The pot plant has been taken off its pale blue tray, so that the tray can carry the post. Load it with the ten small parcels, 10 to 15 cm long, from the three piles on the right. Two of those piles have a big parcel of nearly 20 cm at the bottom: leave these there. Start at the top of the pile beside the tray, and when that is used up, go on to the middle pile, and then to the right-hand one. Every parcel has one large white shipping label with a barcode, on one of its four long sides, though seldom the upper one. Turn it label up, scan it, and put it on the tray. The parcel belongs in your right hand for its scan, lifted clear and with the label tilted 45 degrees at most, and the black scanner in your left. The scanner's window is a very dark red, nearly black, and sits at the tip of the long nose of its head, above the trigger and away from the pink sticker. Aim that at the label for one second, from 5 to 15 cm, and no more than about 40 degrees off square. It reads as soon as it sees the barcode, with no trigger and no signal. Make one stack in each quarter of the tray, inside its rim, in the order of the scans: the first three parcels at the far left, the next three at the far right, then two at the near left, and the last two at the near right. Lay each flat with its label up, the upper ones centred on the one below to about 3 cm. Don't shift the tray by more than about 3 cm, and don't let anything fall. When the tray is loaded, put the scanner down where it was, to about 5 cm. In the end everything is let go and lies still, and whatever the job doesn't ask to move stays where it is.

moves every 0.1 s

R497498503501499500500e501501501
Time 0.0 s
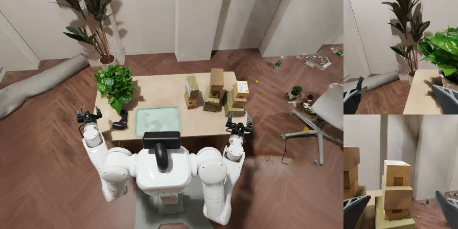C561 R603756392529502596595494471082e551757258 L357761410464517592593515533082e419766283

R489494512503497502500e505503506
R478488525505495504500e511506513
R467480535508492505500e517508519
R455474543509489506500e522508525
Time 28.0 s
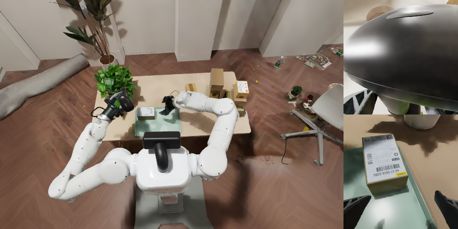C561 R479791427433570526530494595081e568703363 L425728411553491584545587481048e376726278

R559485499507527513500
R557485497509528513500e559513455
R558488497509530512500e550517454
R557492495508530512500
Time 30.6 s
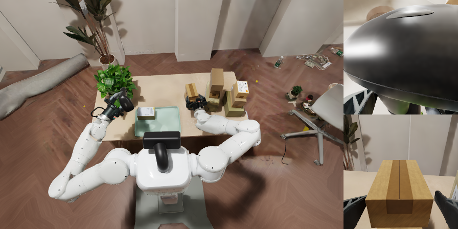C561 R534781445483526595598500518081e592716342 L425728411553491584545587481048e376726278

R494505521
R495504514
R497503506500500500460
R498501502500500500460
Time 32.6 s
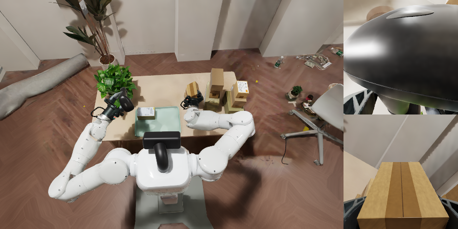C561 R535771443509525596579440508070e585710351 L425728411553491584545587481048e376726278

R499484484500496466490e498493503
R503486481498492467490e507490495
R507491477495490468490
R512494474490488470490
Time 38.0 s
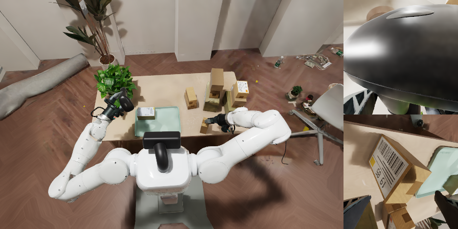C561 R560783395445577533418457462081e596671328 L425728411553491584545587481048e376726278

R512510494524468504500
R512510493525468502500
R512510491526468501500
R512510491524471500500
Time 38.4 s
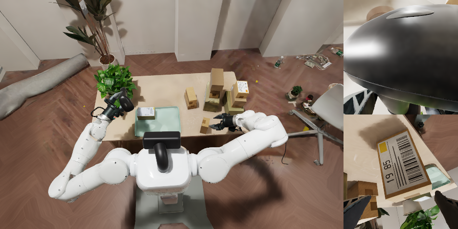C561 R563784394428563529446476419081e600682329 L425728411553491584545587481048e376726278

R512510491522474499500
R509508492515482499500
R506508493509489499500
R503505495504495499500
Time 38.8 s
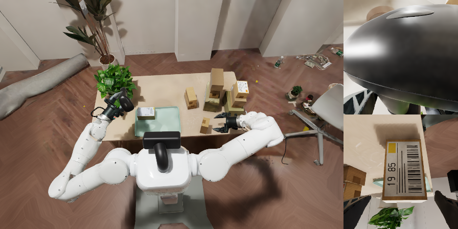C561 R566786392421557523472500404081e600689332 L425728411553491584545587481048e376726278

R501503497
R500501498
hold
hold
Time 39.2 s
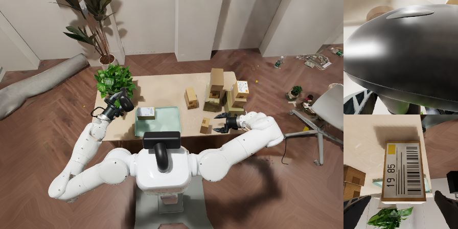C561 R567786392421557523472500404081e600689332 L425728411553491584545587481048e376726278

R500501499
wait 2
R496504500
R492506500
R486510501499498501500
R482512502
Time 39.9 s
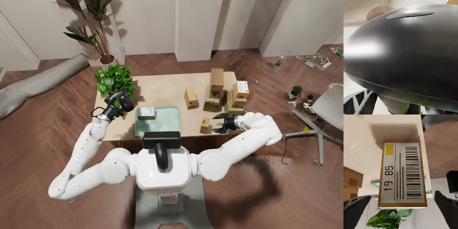C561 R564788392421557523472500404081e600690334 L425728411553491584545587481048e376726278

R482514503e498509506
R482513502e499509504
R480513505
R479516504
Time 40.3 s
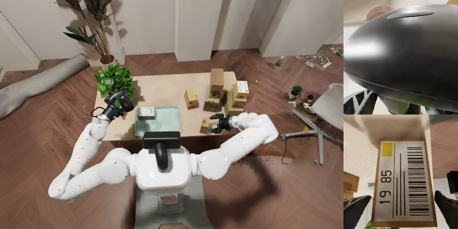C561 R557793394421557523472500404081e598693337 L425728411553491584545587481048e376726278

R482513503
R487509501
R493505500500500500460
R496502500500500500460e502503498
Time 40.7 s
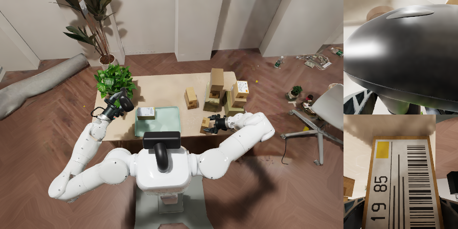C561 R552797395421557522473500404070e596695340 L425728411553491584545587481048e376726278

R498500500500499500460e502502497
R500500499500500501460
R500500499500500500460
hold
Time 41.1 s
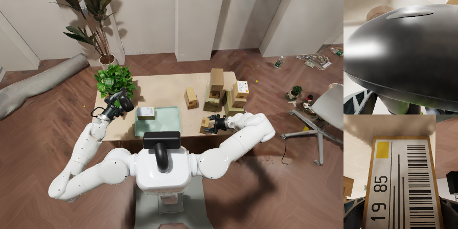C561 R551797395421557522473500404070e596696339 L425728411553491584545587481048e376726278

hold
hold
hold
R500497500
R500494500499501500490
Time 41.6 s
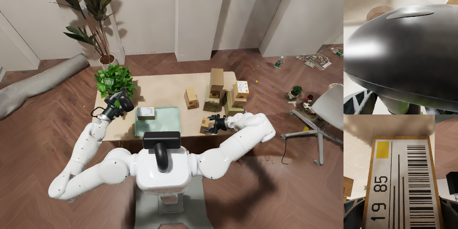C561 R551797395421558522473499404070e597695339 L425728411553491584545587481048e376726278

R495487501495505502490
R490481503491509504490
R483478505485515507490
R479478505479520508490
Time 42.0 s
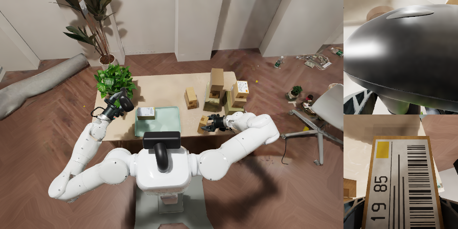C561 R548792395422558524460484410070e598692336 L425728411553491584545587481048e376726278

R475480504476523507490
R474481505475524507490
R473482505475524507490
R474484504474525506490
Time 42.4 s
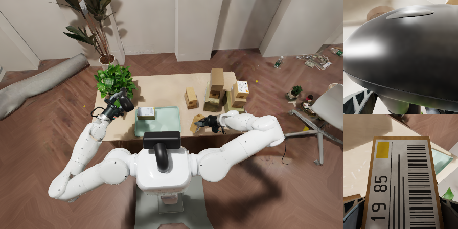C561 R538786397427562529433446449070e600686331 L425728411553491584545587481048e376726278

R474485503474525506490e503493490
R474486503474524506490
R474487503474524506490
R474489502474524505490
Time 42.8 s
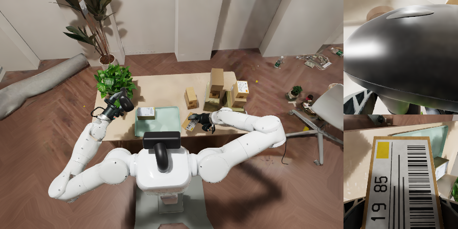C561 R529782398434569530429430503070e600683330 L425728411553491584545587481048e376726279

R474490501475525505490 L505501501
R474491500476525505490 L509501502
R475492500477526505490 L520502504
R475492500477526504490 L528503506
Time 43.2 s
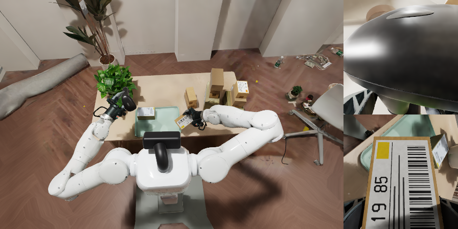C561 R520779398440574529443434549070e597679333 L428728412552491585545587482048e375726280

R475492498477527504490 L540505508500501499490
R475493498477527503490e490497514 L547506509500501498490
R475493496477527502490e489499515 L553508509
R474492497478528502490 L555509510499502498490
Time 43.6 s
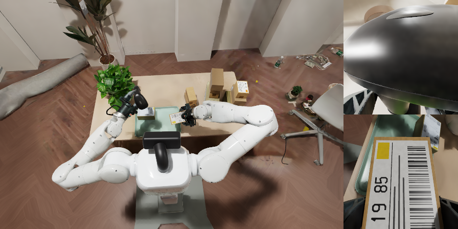C561 R511776398450582526481460590070e592677340 L447732417552491585546587482048e375730293

R474492496478527501490 L554508510499502497490
R475492497478527500490 L552507509499501497490
R478491499480525500490 L542506509
R479491499482522500490 L535504507
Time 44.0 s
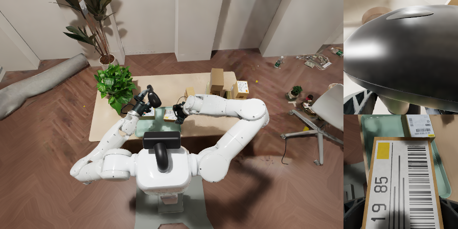C561 R503773397458589518516487598070e586676346 L464734421552490585548585480048e384745302

R485493500488515500490 L522503505
R489496500493508500490 L515502503
R495499500496504500490 L507501502
R498500500 L503500500
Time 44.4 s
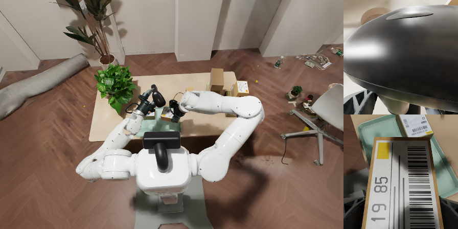C561 R499771397460591513531500595070e582676350 L471735422552490585549585480048e388749305

R499500500
hold
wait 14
R494502504500498500490 L491499499
R489505507500497501490 L483499497
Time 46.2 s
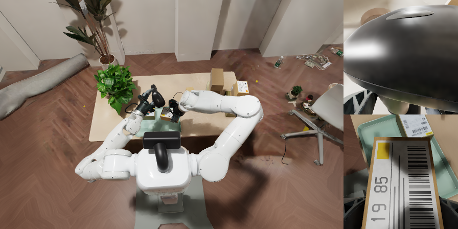C561 R498771397460591513531500595070e581676351 L470735422553490584549585480048e388748305

R475510516499494503490 L462498493
R464515522499491504490 L447497489
R454519529499489504490 L433496488500499500490
R450522530499488505490 L429496486
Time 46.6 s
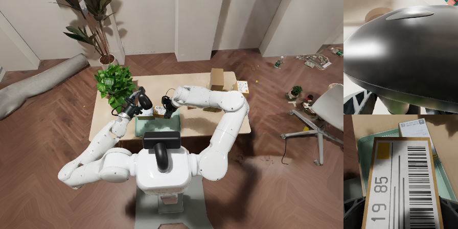C561 R484776406454588507520503598070e568680360 L451734417553489584550584480048e377734295

R448523532500488505490 L432498488
R448524531500488505490 L437499489
R449523530501489505490 L453499493
R452524527502490504490 L466499497
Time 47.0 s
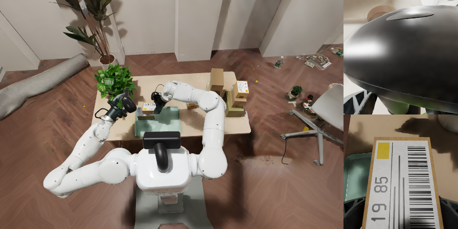C561 R461785421446584498501503600070e544694369 L427733412553490584549585480049e372720284

R462525520502492503490 L484498499
R471526514502494503490 L493500500
R486525507501497501490 L498500500
R495523501
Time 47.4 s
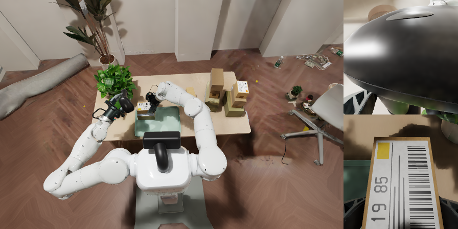C561 R452793426443582497494500600070e529706369 L425733412552490585549585480049e373720282

R499515499
R500509499
R501504499
R501502499
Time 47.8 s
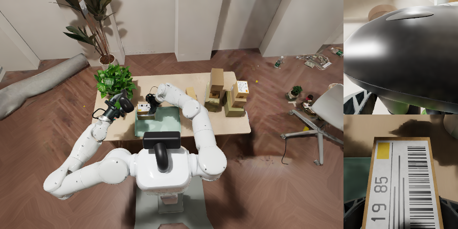C561 R451797426443582496494500600070e527709369 L424733412552490585549585480049e373720282

hold
hold
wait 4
R501500500500500500514
R500500500500500500513
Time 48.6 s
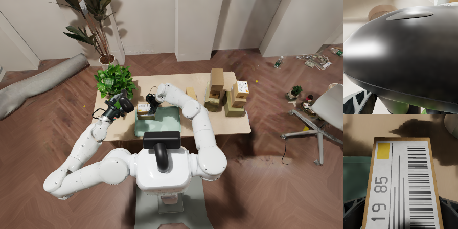C561 R451797426443582496494500600070e527709369 L424733412552489585549585480049e373720282

R500500500500500500510
hold
hold
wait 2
R503497500
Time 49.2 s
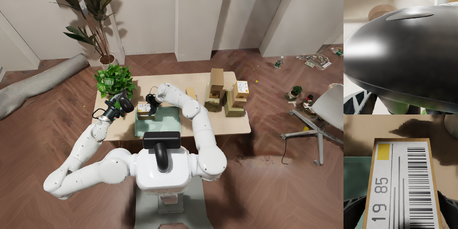C561 R451797425443582496494501600080e528709369 L424733412552490585549585480049e373720282

R505493500
R512484503
R517477504
R528475503501506503500
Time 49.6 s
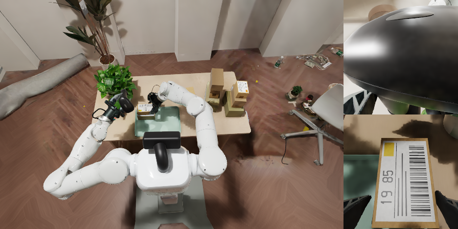C561 R455792425444582495493501600080e532705370 L424733412552490585549585480049e373720282

R536476501500510506500
R550481499501517509500
R557485499503522511500
R563492495504526512500
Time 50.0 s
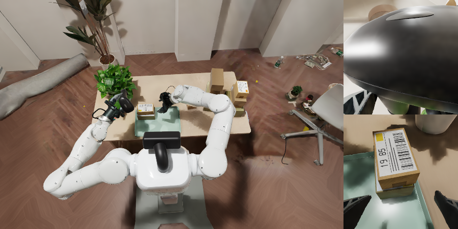C561 R476785426434574516520497598080e562697365 L424733412552490585549585480049e373720282

R562494496506529512500
R562499495507531511500e569515456
R562502496509532511500e558521454
R561507496509533511500
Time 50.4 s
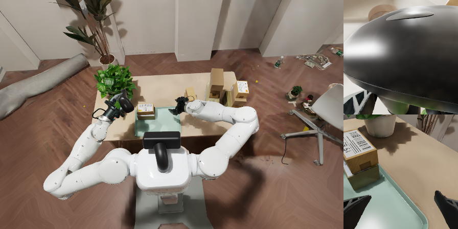C561 R500784427439558555562491578080e587702350 L424733412552490585549585480049e373720282

R560510496509533510500
R559512498508533509500
R559515498507532509500
R554513501506529509500
